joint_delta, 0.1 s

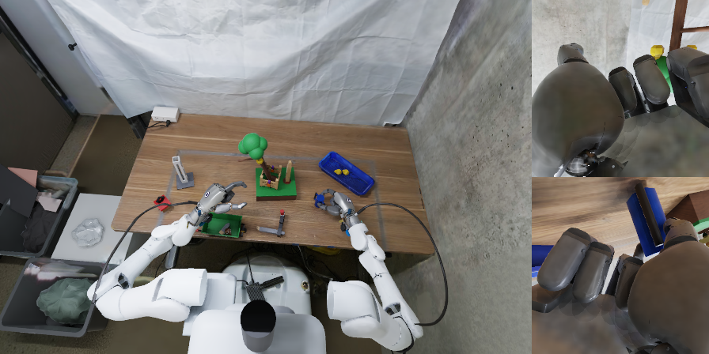R joints -75 -46 -6 -98 -12 13 -4, 510 -223 64, 29 69 -67, -95 29 -11, 34, tips -31 -145 235, -29 -189 237, -7 -141 131, 15 -145 126, 32 -145 125. L joints 73 62 16 -105 22 -44 41, 389 113 287, 28 -92 -26, 79 7 60, 55, tips -53 129 240, -52 194 240, -17 134 146, 1 139 144, 16 149 121. Camera -128 5 1299, 51 3 -86, 8 -100 2

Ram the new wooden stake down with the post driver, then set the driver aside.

R508505489518494511494466t500500500i500501500m500500500l500500500 L500500500500500500500502t500500500i500500500
